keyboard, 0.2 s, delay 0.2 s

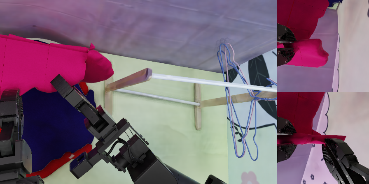R 4 522 130, -74 -22 63, -4 -93 -36, 15. L -81 525 91, -12 34 93, -14 -94 32, 9. Camera 923, 33 92 21, 94 -34 0

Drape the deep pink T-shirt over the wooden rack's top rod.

R> f1 x15 L> z38
